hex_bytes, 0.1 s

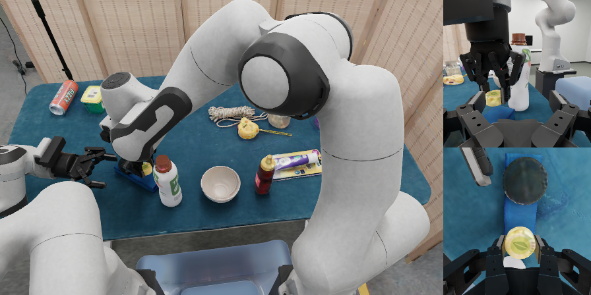R -229 789 540, 2 100 -4, 46 3 89, 37. L -321 757 504, 99 2 -14, -14 0 -99, 85. Camera 871, 0 79 62, 100 0 0

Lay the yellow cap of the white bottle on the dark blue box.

7FC7FD852800800800FEC800800800800800800000
